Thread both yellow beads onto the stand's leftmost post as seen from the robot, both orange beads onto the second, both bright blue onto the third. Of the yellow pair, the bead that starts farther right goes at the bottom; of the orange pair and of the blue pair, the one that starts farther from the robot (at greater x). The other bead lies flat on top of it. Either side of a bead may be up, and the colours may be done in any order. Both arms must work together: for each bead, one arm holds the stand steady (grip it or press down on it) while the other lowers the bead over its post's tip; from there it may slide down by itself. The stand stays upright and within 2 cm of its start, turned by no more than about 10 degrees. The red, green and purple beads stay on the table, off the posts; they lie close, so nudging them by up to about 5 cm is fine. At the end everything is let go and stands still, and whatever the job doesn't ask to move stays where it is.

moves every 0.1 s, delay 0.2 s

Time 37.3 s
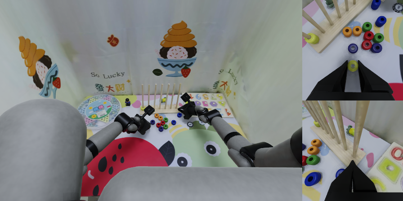C546 R543665388442559556570500572000e574593282 L496667358542581541570500428028e439589270

R500504497 L500478499
R500503497 L500459503
R501504497 L497449508
R501504497 L494443515
R501503497 L495444516
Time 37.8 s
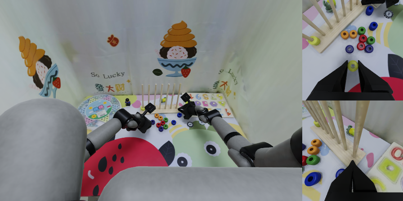C546 R543665388442559556570500572000e574593282 L497658356543582538569497428028e436587271

R502504497 L496446517
R501504497 L497446519
R501503497 L496446522
R501503497 L497447523
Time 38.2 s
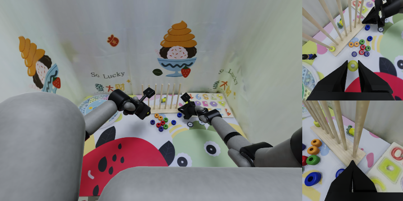C546 R543665388442559556570500572000e574593282 L496637362542582539570498428028e433581275

R500503497 L498449528
R500503497 L498451532
R500503497 L494464533
R500503497 L494474531
